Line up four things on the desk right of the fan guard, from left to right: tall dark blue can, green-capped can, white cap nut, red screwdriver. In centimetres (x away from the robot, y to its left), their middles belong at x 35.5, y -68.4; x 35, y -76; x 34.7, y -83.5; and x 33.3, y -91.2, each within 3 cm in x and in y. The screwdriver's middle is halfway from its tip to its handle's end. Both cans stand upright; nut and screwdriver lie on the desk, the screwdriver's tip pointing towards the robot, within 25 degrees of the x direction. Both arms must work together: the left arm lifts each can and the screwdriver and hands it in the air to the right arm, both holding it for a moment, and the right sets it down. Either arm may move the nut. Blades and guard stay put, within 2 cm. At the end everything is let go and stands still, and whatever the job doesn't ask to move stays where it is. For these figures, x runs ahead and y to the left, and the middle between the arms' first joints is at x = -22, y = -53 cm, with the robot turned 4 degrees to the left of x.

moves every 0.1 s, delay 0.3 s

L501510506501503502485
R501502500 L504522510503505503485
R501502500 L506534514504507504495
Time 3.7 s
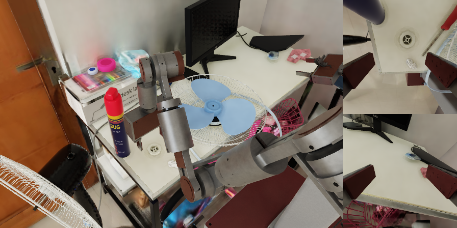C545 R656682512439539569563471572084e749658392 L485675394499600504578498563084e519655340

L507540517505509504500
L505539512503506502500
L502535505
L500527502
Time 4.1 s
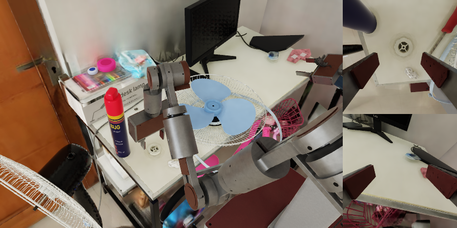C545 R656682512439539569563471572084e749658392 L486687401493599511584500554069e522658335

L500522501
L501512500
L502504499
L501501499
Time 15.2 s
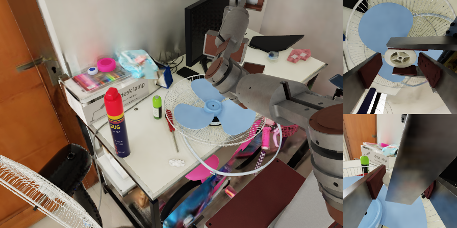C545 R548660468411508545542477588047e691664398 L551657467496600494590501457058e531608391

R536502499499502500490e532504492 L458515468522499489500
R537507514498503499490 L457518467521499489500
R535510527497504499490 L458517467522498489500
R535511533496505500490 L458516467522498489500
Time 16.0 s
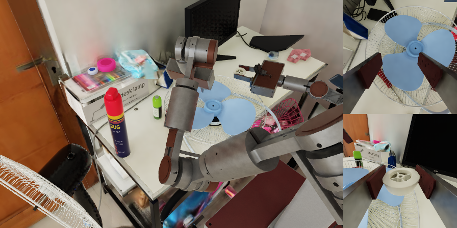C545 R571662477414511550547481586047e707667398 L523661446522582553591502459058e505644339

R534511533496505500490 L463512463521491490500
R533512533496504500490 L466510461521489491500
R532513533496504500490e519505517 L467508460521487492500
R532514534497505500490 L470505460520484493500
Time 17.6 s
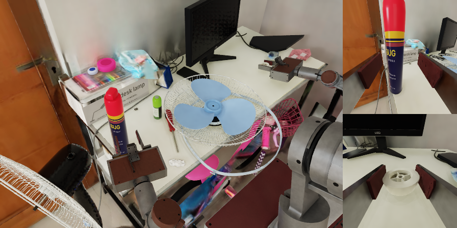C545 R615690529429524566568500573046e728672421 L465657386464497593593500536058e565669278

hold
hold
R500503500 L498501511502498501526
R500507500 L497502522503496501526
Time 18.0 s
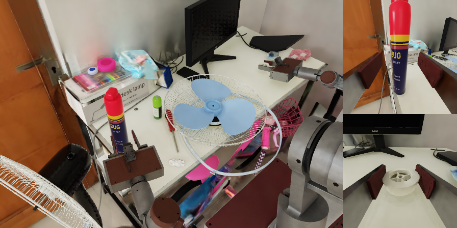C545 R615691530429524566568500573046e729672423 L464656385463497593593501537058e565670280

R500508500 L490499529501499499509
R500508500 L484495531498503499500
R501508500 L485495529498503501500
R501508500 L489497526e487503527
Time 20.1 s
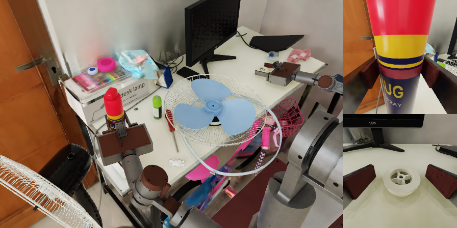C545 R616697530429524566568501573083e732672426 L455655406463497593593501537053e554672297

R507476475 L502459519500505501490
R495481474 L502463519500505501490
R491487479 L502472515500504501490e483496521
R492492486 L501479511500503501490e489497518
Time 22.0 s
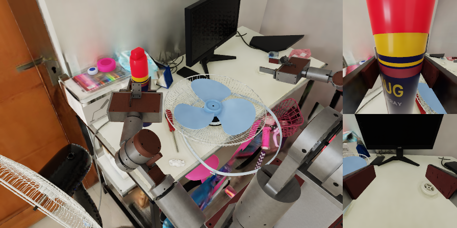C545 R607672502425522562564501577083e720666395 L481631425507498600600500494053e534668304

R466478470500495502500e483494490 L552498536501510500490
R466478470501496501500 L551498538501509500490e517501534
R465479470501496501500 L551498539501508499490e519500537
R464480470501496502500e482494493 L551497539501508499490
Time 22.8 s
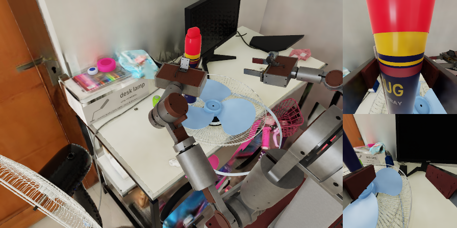C545 R579654475417519553554501584083e703659383 L524631456537498593593500463053e542668328

R485492489500498500500 L544497534501507500490e495491522
R493496495 L532497525501505500490e488493513
R498499499 L522499517500504500490
Re504505507 L510499508
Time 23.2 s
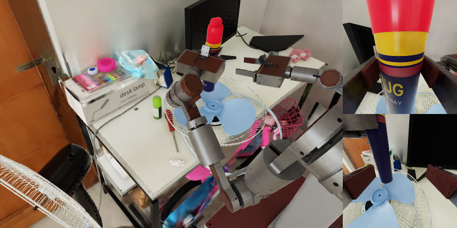C545 R569648467414518549550502587083e698658382 L545630472548497588588500452053e545665340

Re504505507 L503499502e496499500
hold
hold
hold
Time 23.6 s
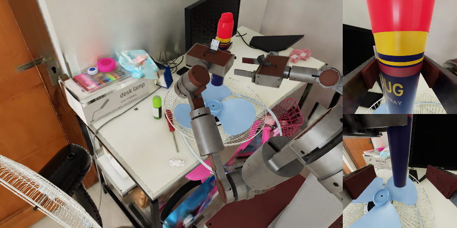C545 R568648466414518548549501587083e697659384 L552630479552497585585500448053e542663344

hold
R486504507
R471507515
R465506519501501501500
R465505520e475507534
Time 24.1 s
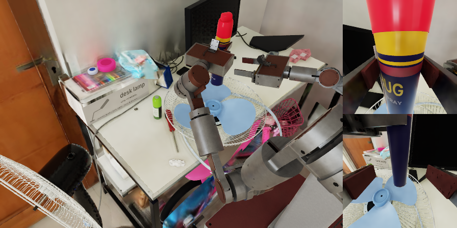C545 R567649466414518548549501587083e696659386 L552630478552497585585501448053e542663344

R471504517e481509535
R477502516
R488501508
R497499502
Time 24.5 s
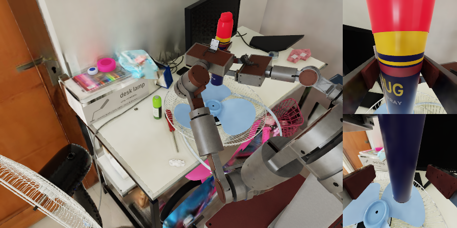C545 R553651473414517549550502587083e686661394 L552630478552497585585501448053e542663344

hold
hold
hold
R500500500499500500460
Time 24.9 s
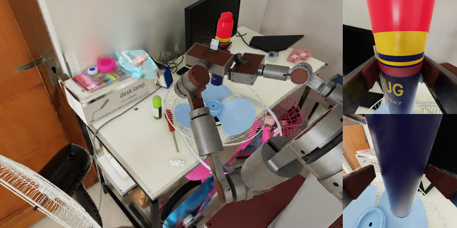C545 R548652476414517549549500587083e682662400 L552630478552497585585501448053e542663344

R500500501499500500460
R500500500500500500460
R500500500500500500460
R500500500500500500460
R500500500500500500460
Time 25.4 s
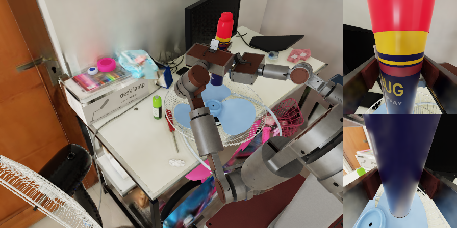C545 R548652476414517549550500587052e682662400 L552630479552497585585500448053e542663344

hold
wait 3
L500500500500500500522
L500500500500500500522
Re505506511 L492500488500500500517
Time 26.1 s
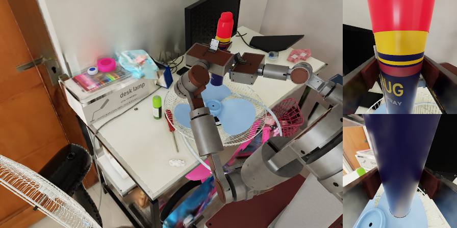C545 R548652476414517549550500587052e682662400 L552630478552497585585500448053e542663344

Re506508515 L484501476e479504475
R507499508 L473507467496499502500e471504466
R515498514 L465511461493498504500
R523498522 L460518470487495508500
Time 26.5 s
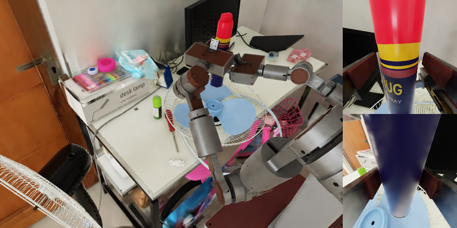C545 R548653476414518549550501587052e684664403 L549629474552496585585502448074e538664339

R529498527 L459525480481494511500
R533498531500501499490e527515537 L458525484480494513500
R535498533e529514539 L457524484479494513500
R536498535 L457524484479493512500
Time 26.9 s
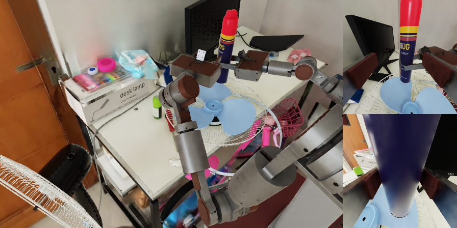C545 R557652484414518548549501587052e690668412 L534636461547517587588499453074e525662329

R535498534500501500490 L457524484479493511500e470479506
R535506532500502500490 L457524483478494510500
R535513531 L457523483478494510500
R530525524501502500490 L456522482478494510500
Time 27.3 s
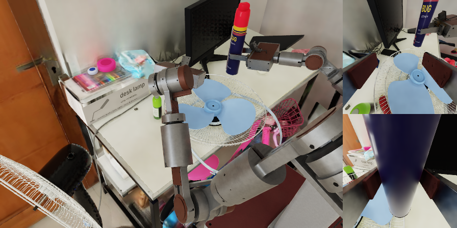C545 R571651498415519549550501586052e702673426 L517646453533550580592500462074e511654328

R525535518501503500490e531501502 L457522482478493509500
R516537508 L460520483480494507500
R509533502500502500490 L463518484481495506500
R504525499 L472513488486496505500
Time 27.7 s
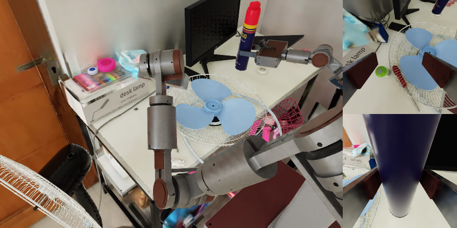C545 R583661509417518552553501585052e714674433 L499657445518578560595500470074e499643332

R502519499 L480509493490497504500e496489511
R501509499 L491504496495498501500e500496507
L498500500
hold
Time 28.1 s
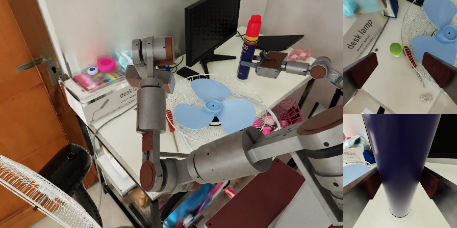C545 R586672509418518554555501584052e720674431 L486663439509590542597501476074e494635337

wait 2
R500505500 L502513511500500500490
R500510500 L503525522500500500490
R500511500 L505531522
R500511500 L505533518
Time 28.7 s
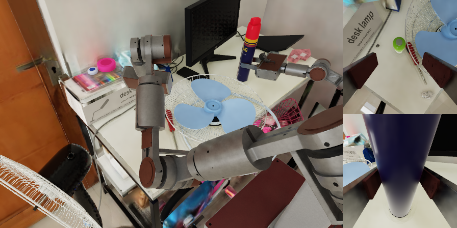C545 R586673509418518554555501584052e720674431 L486665441509590542597501477067e494635339

R500511500 L505530514
R500511500 L504524511
R500506500 L502513506
L501504501
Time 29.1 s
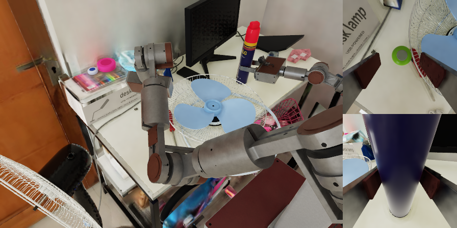C545 R586677509418518554555500584052e721674431 L487676448509590542597501477064e498637343

hold
hold
R500500500500500500528 L500500500500500500460
R500500500500500500528 L500500500500500500460
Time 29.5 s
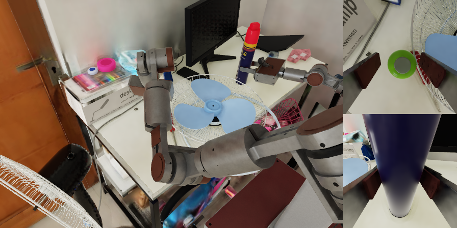C545 R586678510418517554555500584052e721674431 L488681450509590542597500477064e500638344

R500501500500500500522 L500500500500500500460
L499500500500500500466
L500500500500500500466
L500500500500500500466
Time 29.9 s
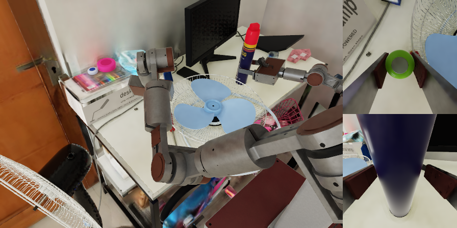C545 R586679510418517554555500584079e722674431 L488681450509590542597500477034e500638344

R508496494 L498485500
R516492488 L496471500500502500490
R525490482 L494454500500504500490
R530487478 L492442500500504500490
R518486468 L510450504501504501490
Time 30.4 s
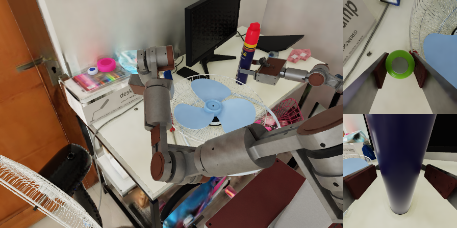C545 R587677508417517554555500584079e724674430 L488678450510591541597500476034e499636345

R503485461499499499500 L528465507500505501490
R488485458499498499500 L547486510500505500490
R480487458499497499500 L558498512501504500490
R476488458 L564504512500505500490
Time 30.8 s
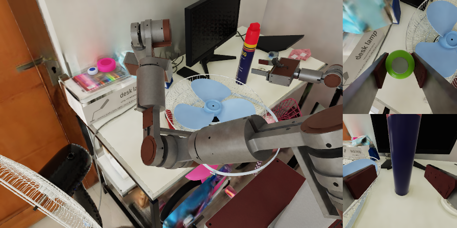C545 R596670495417517554555501584079e730672418 L491657451512591540595501469034e496628351

R475488459500498500500 L563502512500505500490
R474490458499497499500 L563501512500505500490e532512523
R474491459499497499500 L563500512500505500490e533510523
R476493464e479487468 L564499513500505499490
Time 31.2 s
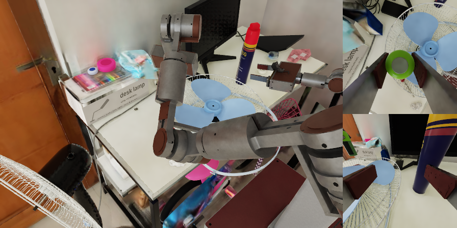C545 R589666480416519551552501585079e725670405 L513656457514590540593501464034e502630357

R479495470500498500500e482488473 L563499513500505500490
R485496478 L559499512500505500490
R489497484 L555499511500504500490
R494499492 L541499508500503500490
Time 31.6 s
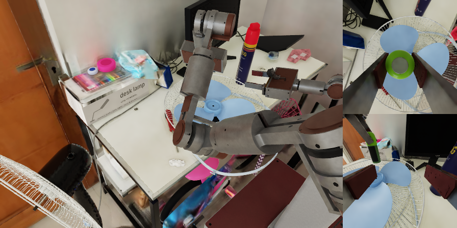C545 R579663464415520548549500587079e717665392 L539656463517590539591501458034e514633367

R499500498e501503505 L529499506e504493509
Re502504507 L514499503e496493503
L503499501
hold
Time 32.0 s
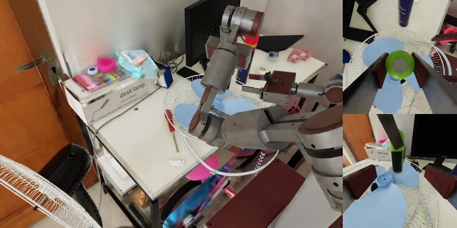C545 R576663458414520547548502588079e714663387 L561656468519591538588501453034e524633375

hold
hold
R486504507499499500485
R472508514499499500485
R467508518500500500494
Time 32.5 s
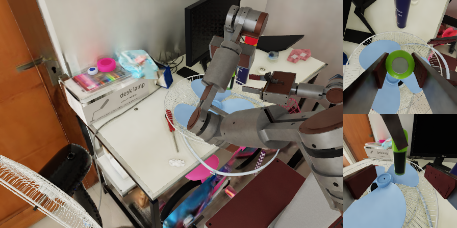C545 R576662458414520547548501588079e713663388 L562656468520591537588501452034e523631376

R466507520
R471505517e476506525
R477503513e482505523
R488501507
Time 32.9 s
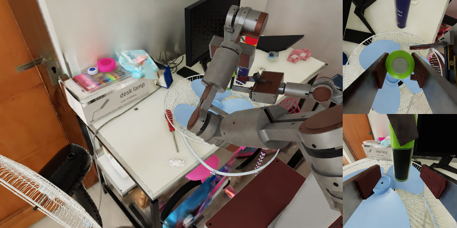C545 R565666463414521546547501588064e705665394 L562656468520591538588501452034e523631376

R497499502
hold
hold
hold
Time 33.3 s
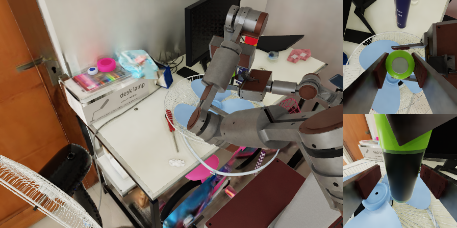C545 R557668468414521546547501588064e697667401 L562656468520591538588501452034e523631376

hold
R500500500500500500460
R499500500500500500460
R499500500500500500460
R500501500500500500466
R500500500500500500466
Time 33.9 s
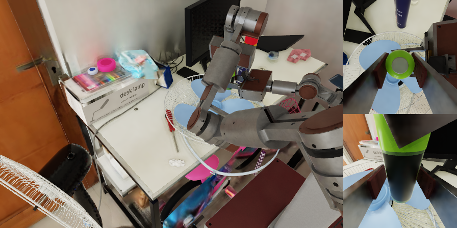C545 R557668468414521546548501588034e697667401 L562656468520591537588501452034e523631376

R500500500500500500466
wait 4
L500500500500501500520
L500500500500501500520
Re503503507 L497487494500500500517
Re504504509 L494474489
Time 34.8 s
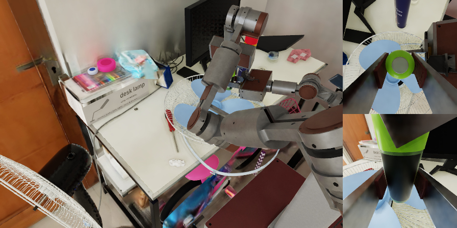C545 R557667468414521546548501588034e697667401 L562656468520591537588501452035e523631376

R514498499 L482477478499496501500e479491494
R527496496 L471486469498493501500e474496486
R539499509500504500490 L462506464496490502500
R546501525500507500490 L460521463494487503500
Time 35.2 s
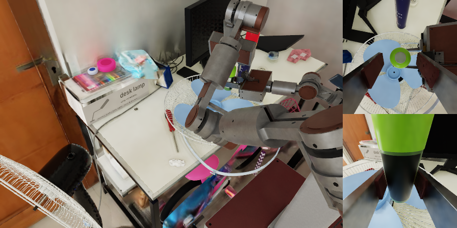C545 R559666468414520547548501588034e701668402 L559648463519591538589501455053e520630374

R550503533500508500490 L459527462493487503500
R550503535500508500490 L459527462494487502500
R549504535500508500490 L459527462494487502500
R548505536500508499490 L460527461494487502500
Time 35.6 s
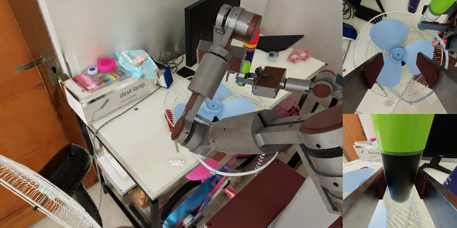C545 R574666474417520552553501585034e710669401 L545652449511593534595501468053e512632366

R546509539500509499490 L460526461494487501500e492518466
R543512541500510500490 L459526461493487500500e493517466
R534519544500511500490 L460526461493486500500
R526525547500512500490 L460525461493486500500
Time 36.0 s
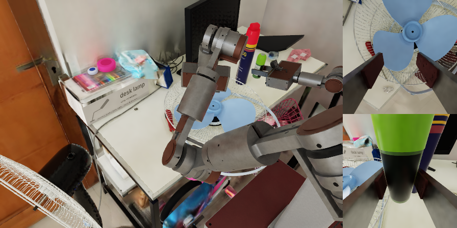C545 R594668490424521562563501578034e720669402 L529663433503596527599501487053e506639352

R511528542500511500490 L462523463494488500500
R499531536500509500490 L465521466495489500500
R492524525500506500490 L474516474496492500500
R491517517500504500490 L482511482497494500500
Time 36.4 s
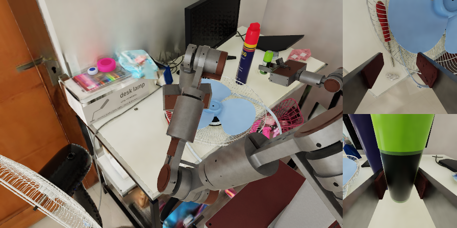C545 R607677509435521573575501566034e720669401 L512673416499598518600500507053e503645338

R494507507 L492505491498497500500
R498501501 L498502497
hold
hold
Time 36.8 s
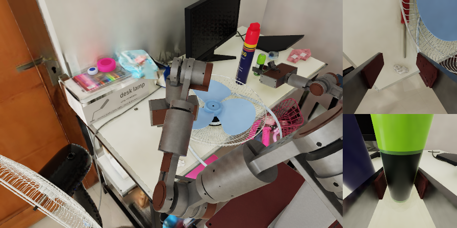C545 R604687518441522578580500560034e709668402 L503679407497599513598501517053e501646328

hold
R499503501 L503513500499500500462
R499506503 L507525500498499499462
R499507503 L509532499497499499480
R498507503 L508533499
